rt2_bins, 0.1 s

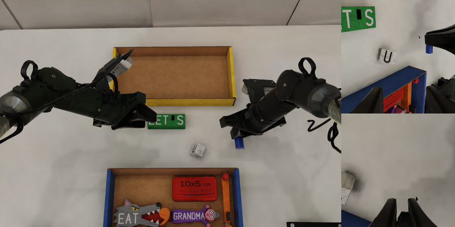R 283 -156 62, -6 36 -93, 15 -92 -37, 9. L 281 59 162, 1 -73 -68, 1 -68 73, 37. Camera -9 -11 857, 40 2 -92, 0 -100 -2

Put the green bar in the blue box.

0 128 136 130 132 138 107 255 128 128 128 129 128 129 164
